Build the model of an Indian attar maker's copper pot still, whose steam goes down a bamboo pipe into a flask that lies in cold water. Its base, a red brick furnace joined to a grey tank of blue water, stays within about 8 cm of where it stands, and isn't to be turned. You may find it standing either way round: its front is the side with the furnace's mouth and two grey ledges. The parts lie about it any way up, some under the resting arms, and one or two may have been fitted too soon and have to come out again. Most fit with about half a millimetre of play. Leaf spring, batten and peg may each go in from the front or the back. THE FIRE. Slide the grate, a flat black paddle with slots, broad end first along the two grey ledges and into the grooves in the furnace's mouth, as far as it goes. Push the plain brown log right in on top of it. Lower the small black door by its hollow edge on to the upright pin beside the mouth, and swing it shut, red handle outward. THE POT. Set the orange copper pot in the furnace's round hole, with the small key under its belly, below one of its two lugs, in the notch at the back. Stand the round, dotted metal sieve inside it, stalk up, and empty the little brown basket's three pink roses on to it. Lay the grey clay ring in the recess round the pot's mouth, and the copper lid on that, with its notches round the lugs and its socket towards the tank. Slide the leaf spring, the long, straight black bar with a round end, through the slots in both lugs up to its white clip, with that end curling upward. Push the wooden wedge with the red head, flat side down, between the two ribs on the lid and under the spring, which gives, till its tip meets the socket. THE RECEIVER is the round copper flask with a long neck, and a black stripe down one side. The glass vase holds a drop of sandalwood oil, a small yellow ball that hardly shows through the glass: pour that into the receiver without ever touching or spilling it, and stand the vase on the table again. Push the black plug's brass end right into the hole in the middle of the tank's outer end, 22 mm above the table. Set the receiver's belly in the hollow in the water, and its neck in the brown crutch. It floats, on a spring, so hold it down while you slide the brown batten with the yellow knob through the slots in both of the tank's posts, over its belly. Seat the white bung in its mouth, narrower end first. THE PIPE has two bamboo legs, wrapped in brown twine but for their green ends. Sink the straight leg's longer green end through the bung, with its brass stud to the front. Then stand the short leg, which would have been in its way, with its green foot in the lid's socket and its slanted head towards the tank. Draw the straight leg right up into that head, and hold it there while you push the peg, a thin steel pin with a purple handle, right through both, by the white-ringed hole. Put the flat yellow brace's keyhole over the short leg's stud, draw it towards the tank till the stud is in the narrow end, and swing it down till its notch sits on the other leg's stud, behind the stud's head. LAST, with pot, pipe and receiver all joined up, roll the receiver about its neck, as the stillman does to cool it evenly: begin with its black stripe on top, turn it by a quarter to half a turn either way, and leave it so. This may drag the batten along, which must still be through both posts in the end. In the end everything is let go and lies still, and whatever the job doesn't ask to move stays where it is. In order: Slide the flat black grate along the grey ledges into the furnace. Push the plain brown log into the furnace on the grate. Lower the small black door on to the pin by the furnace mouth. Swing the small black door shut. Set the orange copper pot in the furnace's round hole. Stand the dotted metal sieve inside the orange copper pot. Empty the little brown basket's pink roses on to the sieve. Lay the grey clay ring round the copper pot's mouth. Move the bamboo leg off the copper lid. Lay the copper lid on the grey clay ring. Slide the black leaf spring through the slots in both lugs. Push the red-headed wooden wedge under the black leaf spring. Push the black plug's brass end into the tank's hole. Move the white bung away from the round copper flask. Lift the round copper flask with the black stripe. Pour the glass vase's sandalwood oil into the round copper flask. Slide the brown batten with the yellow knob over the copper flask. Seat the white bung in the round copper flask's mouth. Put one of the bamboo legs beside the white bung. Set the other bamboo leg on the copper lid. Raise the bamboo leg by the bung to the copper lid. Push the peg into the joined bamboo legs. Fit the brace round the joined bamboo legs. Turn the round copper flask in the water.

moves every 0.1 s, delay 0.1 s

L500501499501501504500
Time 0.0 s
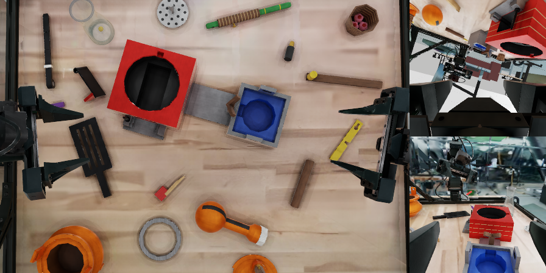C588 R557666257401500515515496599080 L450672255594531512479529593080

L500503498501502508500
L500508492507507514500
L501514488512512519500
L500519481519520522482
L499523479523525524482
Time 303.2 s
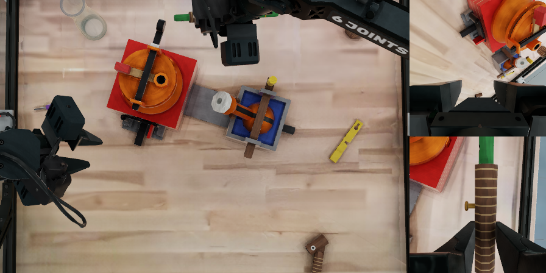C588 R506673309462592514495483598017 L455668249564577502553454571049

R464458459501515525490
R463473457497514528490
R463484457494513529490
R475499464493510524490
R486507471494507519490
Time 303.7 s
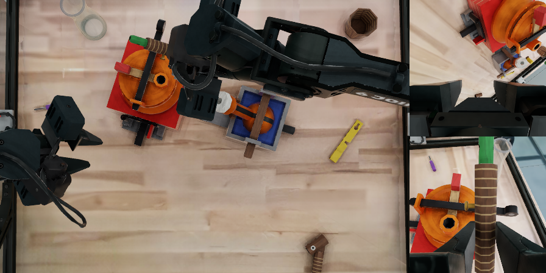C588 R489659288431568524525491596017 L455668249564577502553454571049

R498512482496504511490
R503514488497502506490
R505509494499501503490
R504506497
R502501500
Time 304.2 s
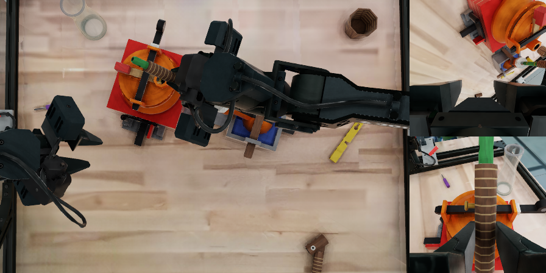C588 R489665281423559525531500595017 L455668249564577502553454571049

hold
hold
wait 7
R499500500
R501501500
R502502499
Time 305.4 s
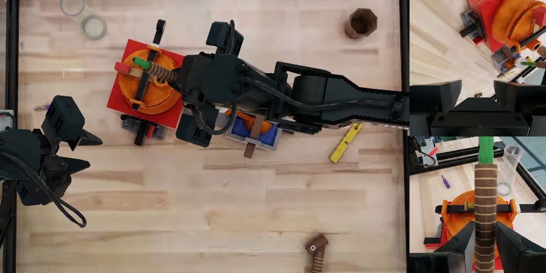C588 R489665281423558525531500595017 L455668249564577502553454571049

R504506499
R505506499
R505505499
R504505499
R504505498
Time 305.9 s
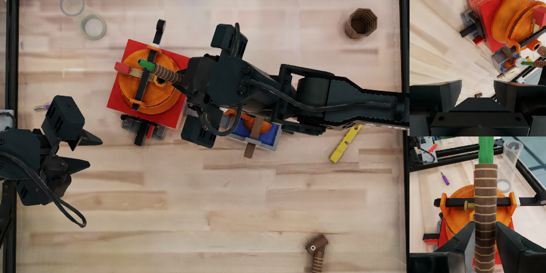C588 R491667280423559525531500595017 L455668249564577502553454571049

R504505498
R502502499
hold
hold
hold
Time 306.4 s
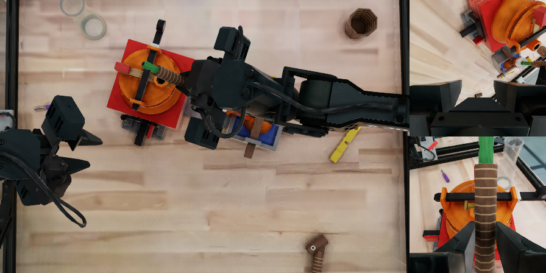C588 R492668280423559525531500595017 L455668249564577502553454571049

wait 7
R503504499500500500507
R507508498
R511511496
R513513495
R514516495
R514515495
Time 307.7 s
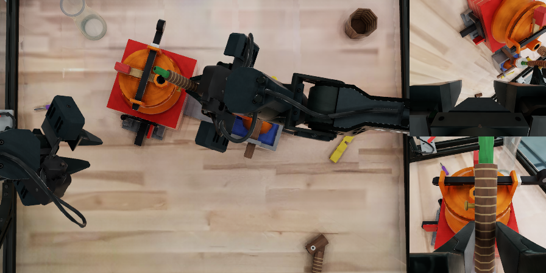C588 R496673278423559525531500595018 L455668249564577502553454571049

R513513496
R511513496
R508509497
R505505498
R502502500
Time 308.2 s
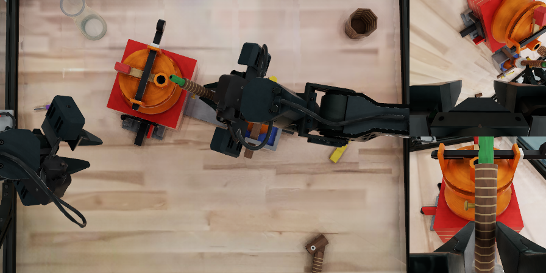C588 R502678276423559525531500595018 L455668249564577502553454571049

hold
hold
hold
hold
R500500500500500500514
R500500499500500500511
